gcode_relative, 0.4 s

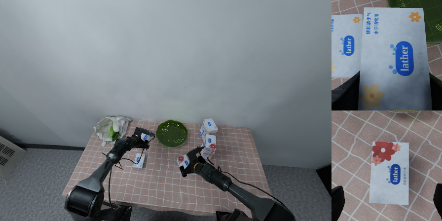R 254 -93 127, 42 25 -87, 51 -86 0, 99. L 359 197 178, 52 -20 -83, -35 -94 1, 60. Camera -43 29 962, 65 4 -76, 7 -100 1

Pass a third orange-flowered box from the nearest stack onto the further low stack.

T1 G91 G1 X-0.2 Y0.4 Z-8.9 A0.0 B0.3 C-1.6 S99.8
T2 G91 G1 X5.2 Y8.4 Z-1.6 A0.0 B0.5 C1.7 S18.7
